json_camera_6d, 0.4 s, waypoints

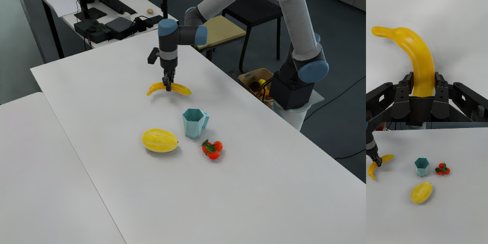R -59 -167 1463, 1 72 70, 24 -68 69, 33. Camera 955, 0 -72 -70
{"arm": {"position": [-0.059, -0.167, 1.463], "rotation": [-0.970, -0.166, 0.179, 0.244, -0.678, 0.693], "gripper": 0.033}}

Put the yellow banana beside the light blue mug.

{"arm": {"position": [0.005, -0.075, 1.389], "rotation": [-0.976, -0.148, 0.161, 0.219, -0.682, 0.698], "gripper": 0.000}}
